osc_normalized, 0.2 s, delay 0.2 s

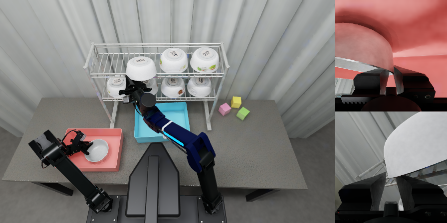R 485 138 497, 84 49 23, 53 -66 -54, 20. L 349 432 57, 56 -55 -61, 59 79 -17, 7. Camera -119 -47 1142, 55 1 -84, 1 -100 -1

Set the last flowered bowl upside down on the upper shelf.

[-0.082, -0.081, 0.026, 0.090, 0.098, -0.017, 0.54, 0.000, -0.001, 0.039, 0.000, 0.000, 0.000, 1.00]
